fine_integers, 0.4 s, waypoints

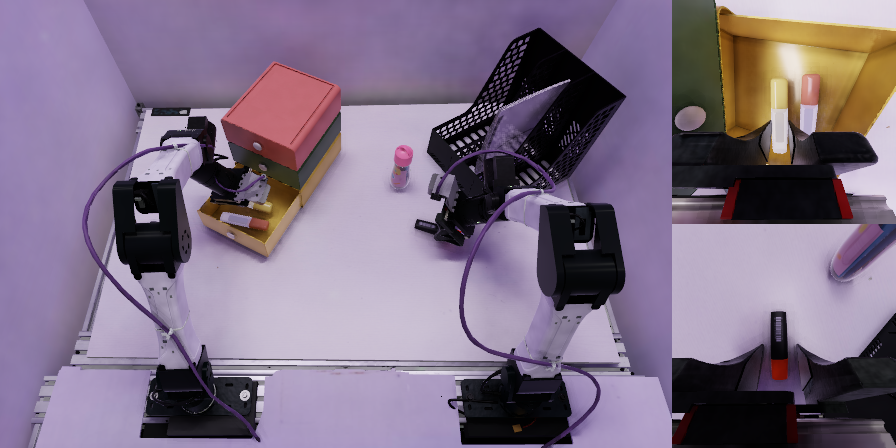R 376 -197 24, 26 69 -67, 94 -34 2, 51. L 435 257 52, 8 -54 -84, -93 28 -26, 25. Camera -171 25 972, 50 2 -86, 1 -100 -1
37592,-19716,2420,-20585,-14590,-9229,5053,43487,25672,5201,15897,-22933,7355,2468

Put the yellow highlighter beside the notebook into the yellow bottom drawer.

37593,-19717,2419,-20568,-14591,-9239,5042,43161,25519,4958,15872,-22565,7446,0
